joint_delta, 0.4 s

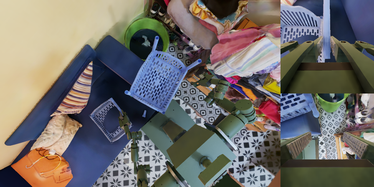R joints 122 -85 72 133 16 -146 -152, 312 -441 402, 27 -1 -96, 1 -100 2, 85. L joints -88 -87 129 -98 16 64 -41, 529 273 184, 57 -11 -82, -5 -99 10, 21. Camera 502 40 1640, 3 -3 -100, -66 -75 0

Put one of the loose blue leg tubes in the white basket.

L586595412483397355528479
